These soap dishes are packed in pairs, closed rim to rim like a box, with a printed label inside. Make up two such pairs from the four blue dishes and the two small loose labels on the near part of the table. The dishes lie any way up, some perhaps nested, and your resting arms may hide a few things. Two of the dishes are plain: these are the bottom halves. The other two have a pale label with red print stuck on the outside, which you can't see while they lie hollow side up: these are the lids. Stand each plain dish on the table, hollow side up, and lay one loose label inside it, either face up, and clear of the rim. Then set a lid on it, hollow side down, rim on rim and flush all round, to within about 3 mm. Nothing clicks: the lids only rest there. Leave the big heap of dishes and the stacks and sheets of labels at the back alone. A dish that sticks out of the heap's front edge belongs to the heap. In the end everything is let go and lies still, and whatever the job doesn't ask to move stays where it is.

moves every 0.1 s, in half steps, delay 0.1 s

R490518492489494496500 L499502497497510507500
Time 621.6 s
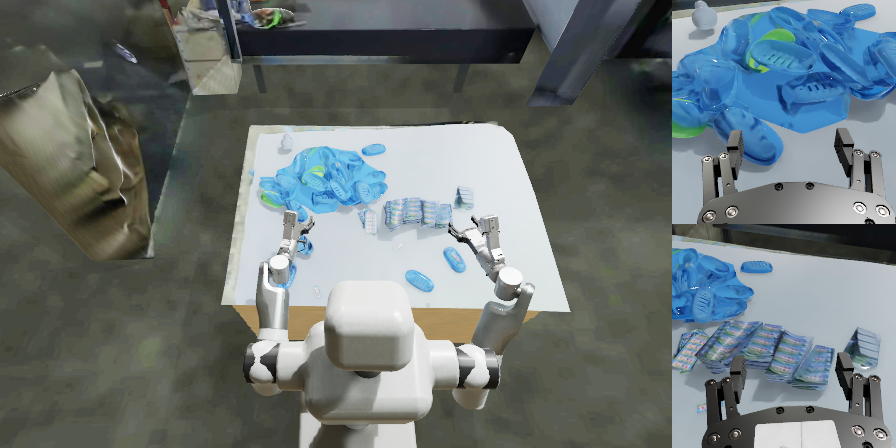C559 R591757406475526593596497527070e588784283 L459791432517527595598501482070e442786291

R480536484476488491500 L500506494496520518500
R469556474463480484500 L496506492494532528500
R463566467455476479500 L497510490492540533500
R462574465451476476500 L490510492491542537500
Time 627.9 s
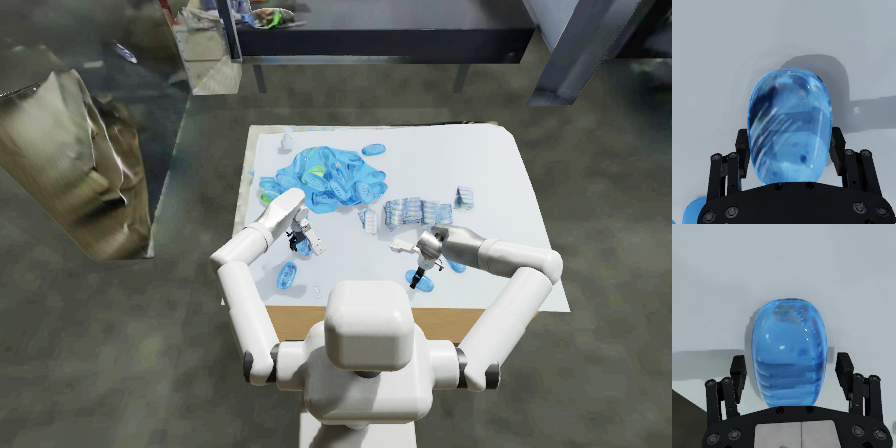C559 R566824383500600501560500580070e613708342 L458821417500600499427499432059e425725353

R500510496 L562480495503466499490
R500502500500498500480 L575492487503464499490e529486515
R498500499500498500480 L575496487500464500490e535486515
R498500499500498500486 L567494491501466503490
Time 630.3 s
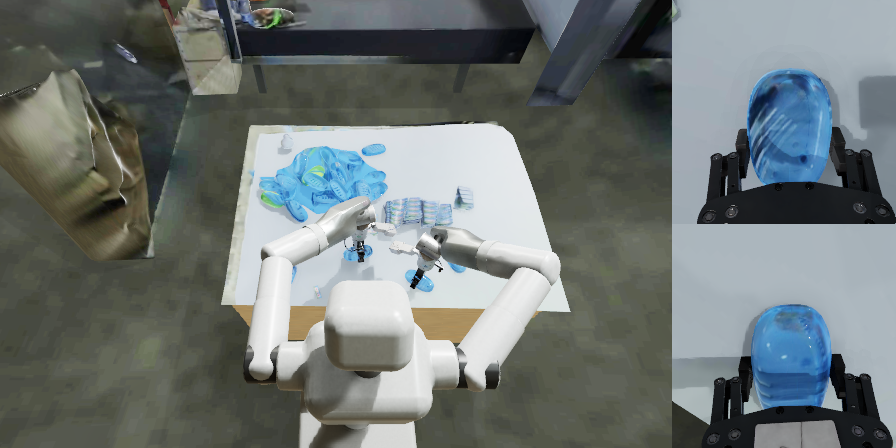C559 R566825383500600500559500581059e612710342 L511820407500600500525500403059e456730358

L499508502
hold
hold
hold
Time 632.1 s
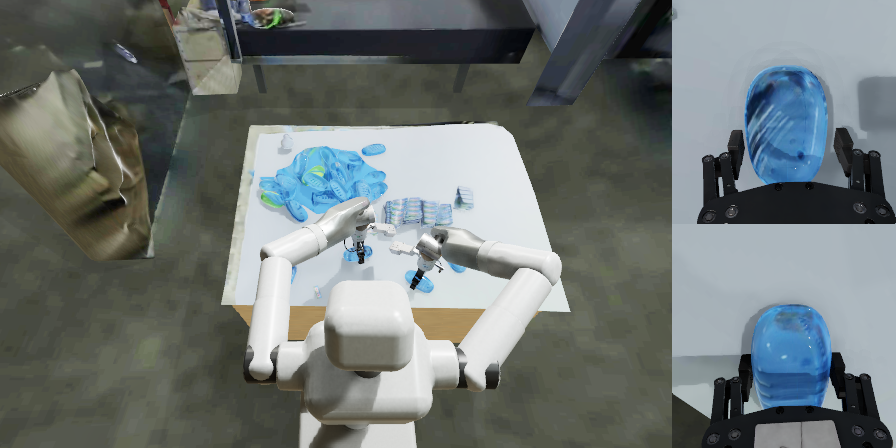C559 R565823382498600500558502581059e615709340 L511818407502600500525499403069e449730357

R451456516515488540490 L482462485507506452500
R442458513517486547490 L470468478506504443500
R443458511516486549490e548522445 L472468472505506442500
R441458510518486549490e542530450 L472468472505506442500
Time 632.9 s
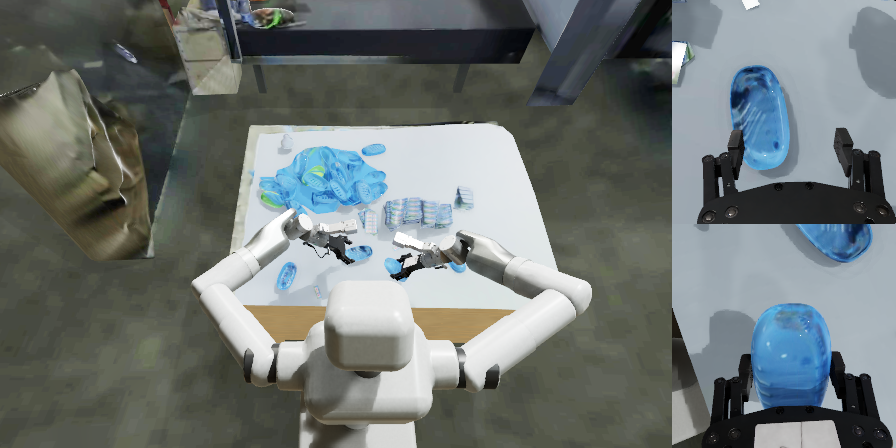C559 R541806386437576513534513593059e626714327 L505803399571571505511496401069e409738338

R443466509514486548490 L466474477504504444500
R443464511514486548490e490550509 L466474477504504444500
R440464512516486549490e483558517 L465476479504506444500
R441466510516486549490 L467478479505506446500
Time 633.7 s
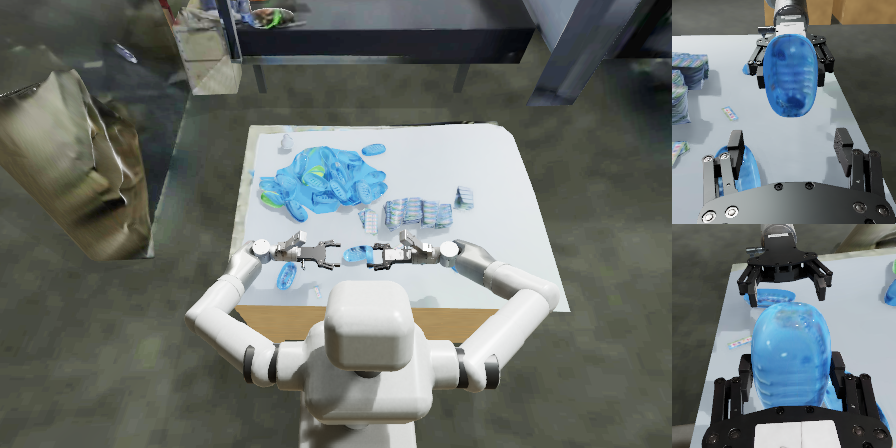C559 R517789389401513505505504600059e618733334 L494790391600503499499500400069e404751324

R471488509508494520490 L498504499
R487492506503498510490
R494498504e497514497
R499498504e502508494
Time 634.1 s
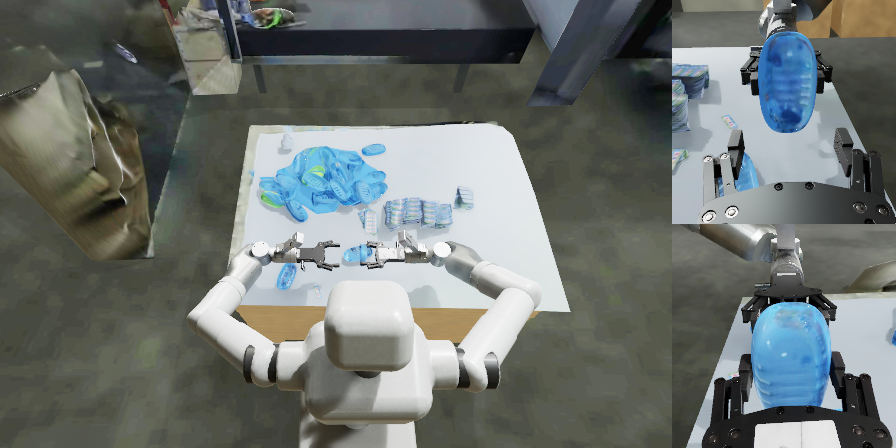C559 R511787390400500500500500600059e612739337 L494789390600500499499500400069e405753324

R500498504
R501498503
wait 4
L522504499
L541510498
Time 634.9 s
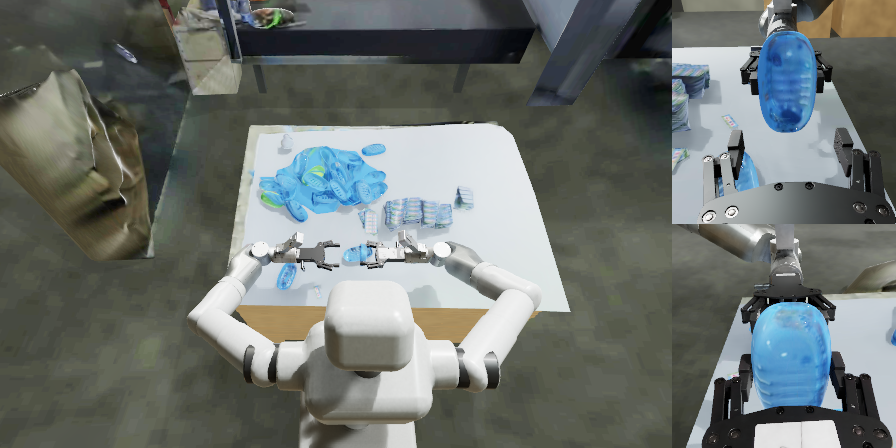C559 R512787390400500501501501600059e612740336 L494790391600500500500500400069e406753324

L556512493
L556514493
L550510493
L539506493
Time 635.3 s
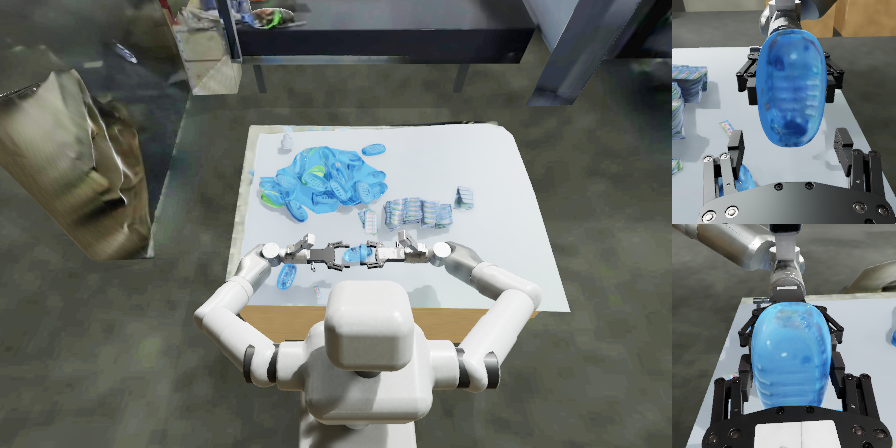C559 R512787390400500501501500600059e612740336 L505792391600500500500500400069e409755326

L532504495
L527504495
L523502496
L514502497
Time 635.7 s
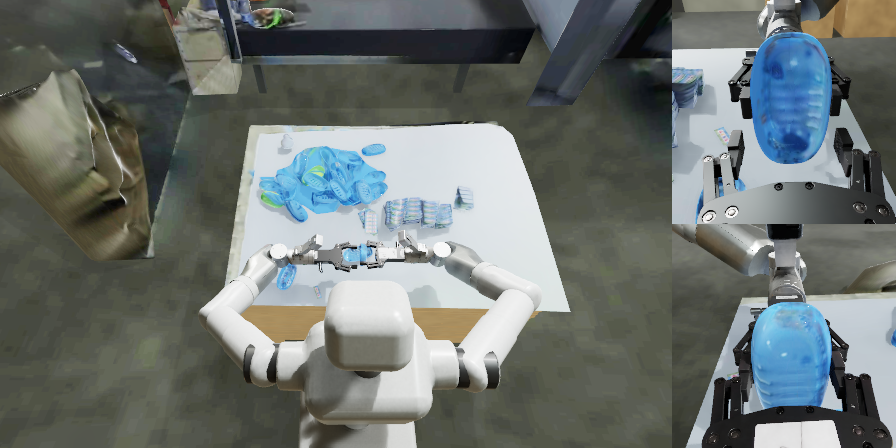C559 R512787390400500501501500600059e612740336 L510793390600500500500500400069e411757327

L512502496
L514500497
L518500496
L518500496
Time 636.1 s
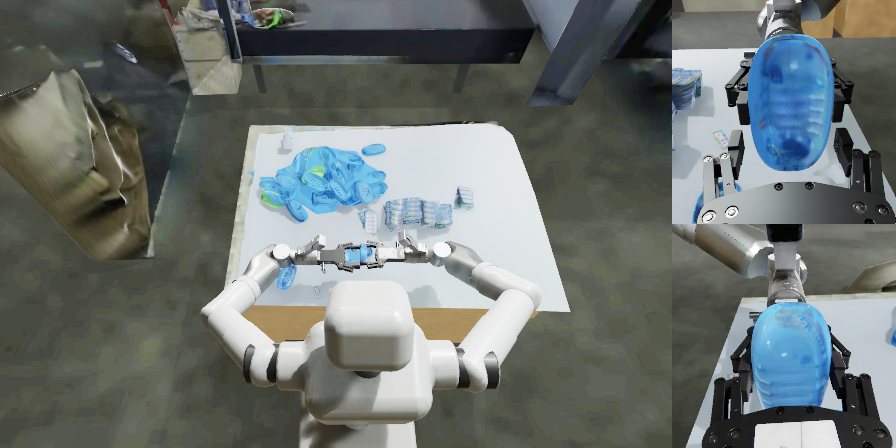C559 R512787390400500501501500600059e612740336 L512793390600500500500500400069e412757328

L511500498e503494510
L505500498e499492508
L503500499500502500481
L500500500500500500481
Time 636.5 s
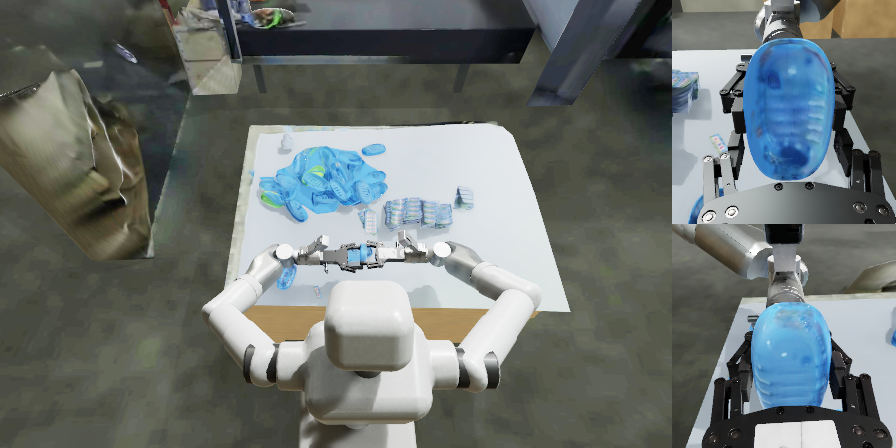C559 R512787390400500501501500600059e612740336 L514793390600500499499500400067e413757329

L500500500500500500487
L501498498500500500492
L501498498500500500492
L500498500500500500492
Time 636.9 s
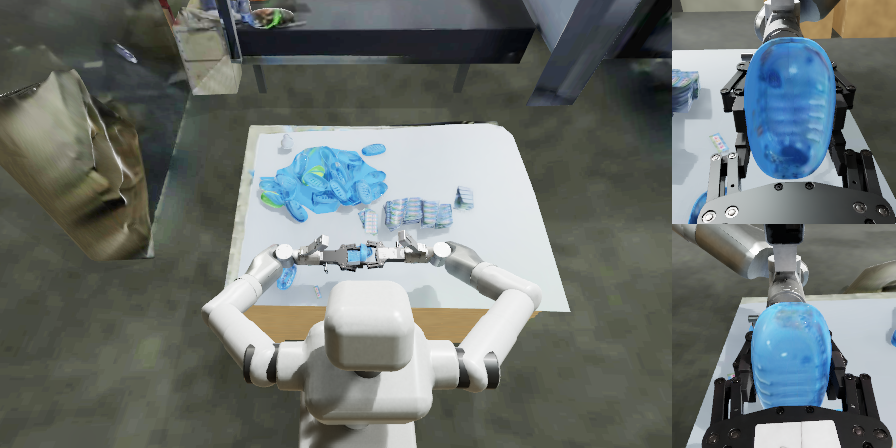C559 R512787390400500501501500600059e612740336 L514793390600500499499500400059e413756329

hold
hold
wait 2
R500500500500500500514
R500500500500500500512
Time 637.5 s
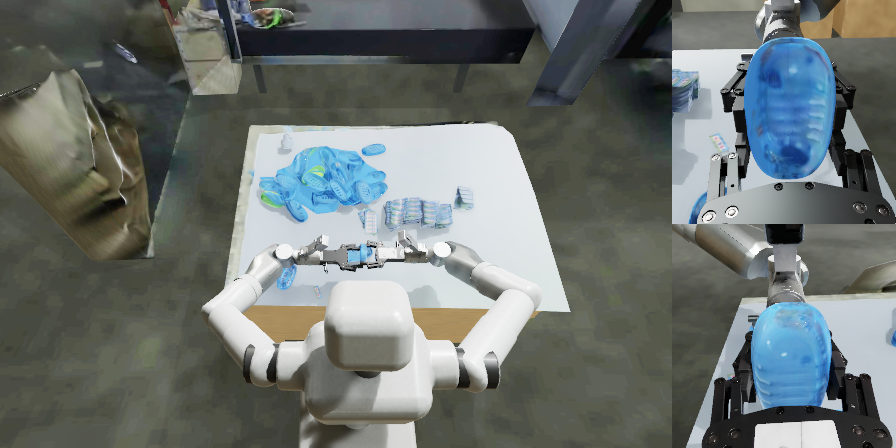C559 R512787390400500501501500600060e612740336 L514793390600500499499500400059e413756329

R500500500500500500509
hold
hold
hold
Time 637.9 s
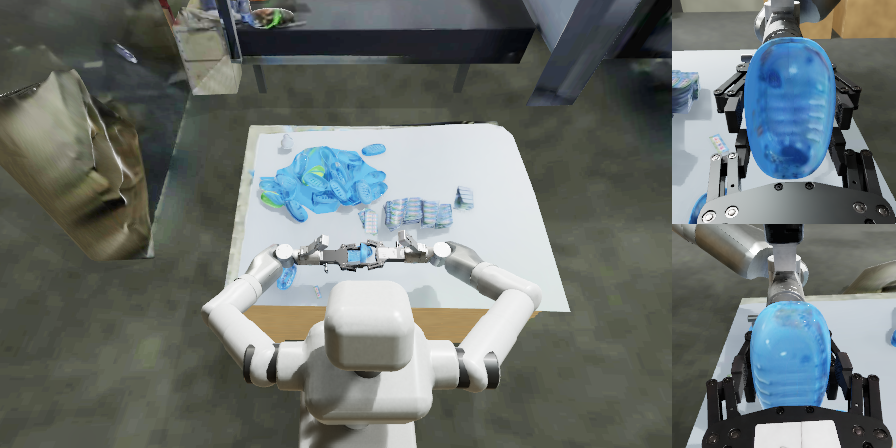C559 R512787390400500501501500600069e613740336 L514793390600500499499500400059e412756329

hold
R528500500 L479504499500502504490
R556500499 L458504499502502507490
R572512514506498483500 L470516495507506526490
R570524519509492469500 L493524489512510543490
R554526533513488458492 L507518486514514548490
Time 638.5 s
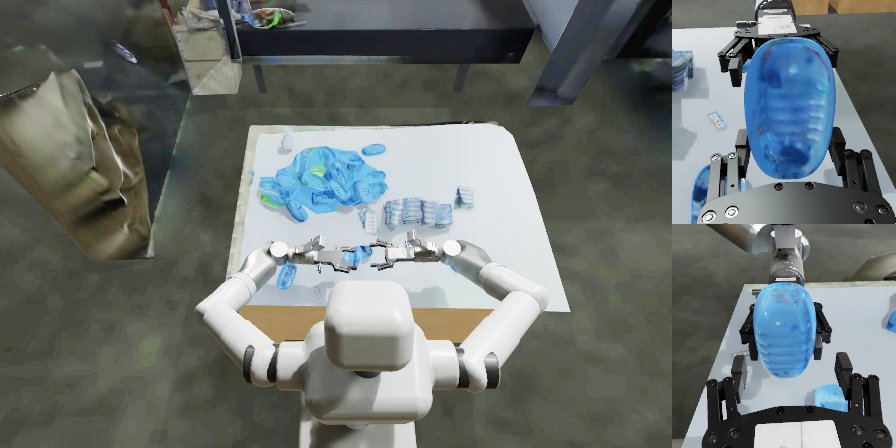C559 R522789391400507499498499600069e615737335 L509796389599513496496502400059e409752329

R542532537516486451492 L506520485516514549490
R533528538518484447489 L506520483516516549490
R532528540518484447493e484462526 L506522483515516551490
R534528540517484449490e478468526 L507522486515516551490
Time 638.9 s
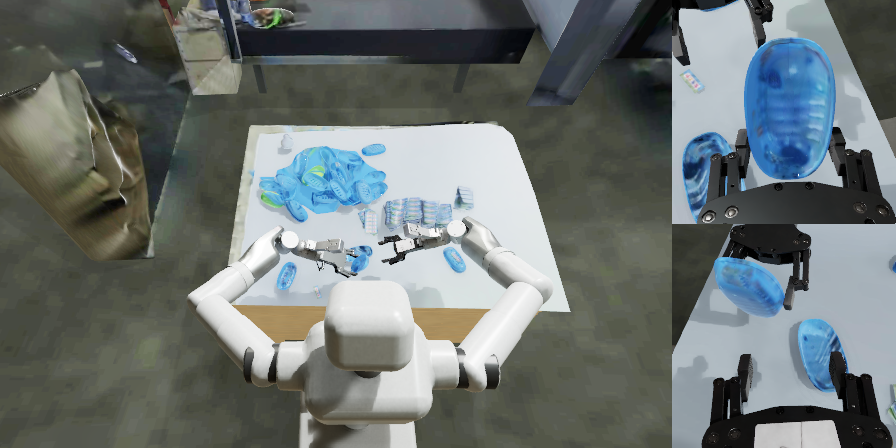C559 R532798398413548490484490598057e613728340 L509803385584553490482509402059e407743334

R532526540516484451493 L512520485516516549490
R530526539515484448490 L513520483516516549490e528478538
R531528537516484446493 L513520481515516551490e538480542
R531528537515482448490 L513518481513516550490
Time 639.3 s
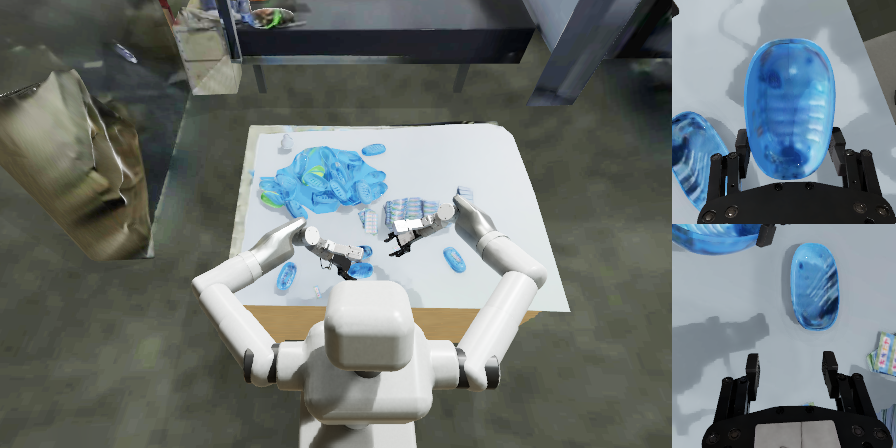C559 R539804406438577489469489594046e607721346 L510809382557581489469510405059e412736342

R534530536515482448493 L513520481515516551490
R534532536516484446491 L513522483515516551490
R534532536516484446494 L513524481513518550490
R530530535514484450491 L510522485514516548490
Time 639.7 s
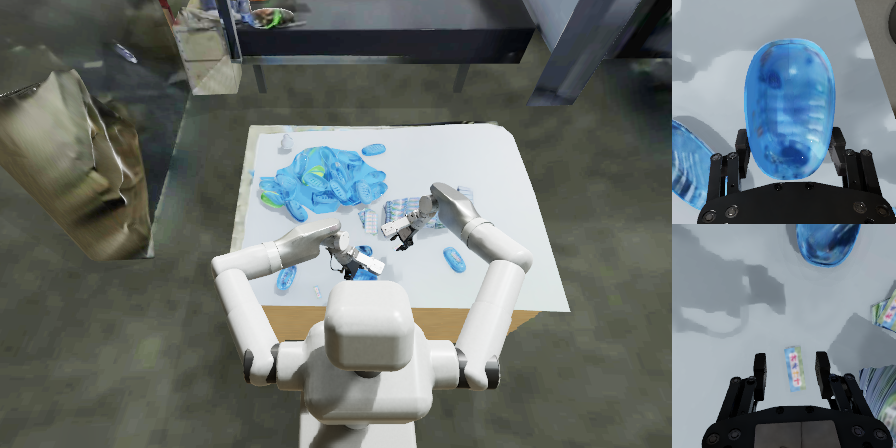C559 R547811413472596493455493589036e597715352 L511814379523597494457505410059e425731351

R529528532514484452494 L507522488514514543490
R523520524509488465494 L505526491509512529490
R514514514506492477500 L505534498504508517490e552486515
R512508509504496489500 L499530502504502508490e529492509
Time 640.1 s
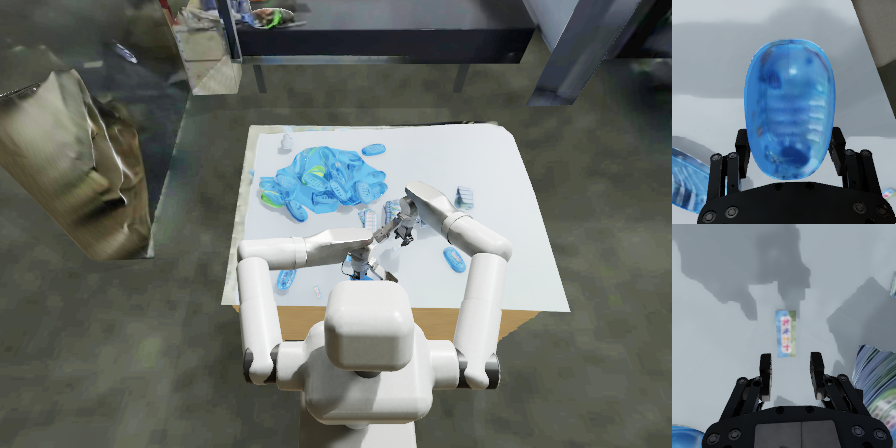C559 R551815418496600499447499585029e587714356 L513818377503600499450500414059e438727357

L499522504
L497512501
L499506497
hold
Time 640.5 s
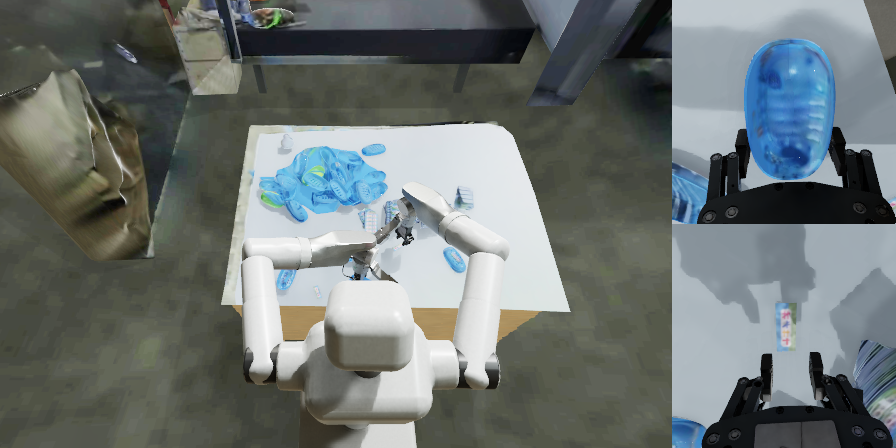C559 R552816419499600500446500584028e586714356 L512822377500600500449500414059e441726358

hold
L501502498500500500514
L501502498500500500511
L501500498500500500509
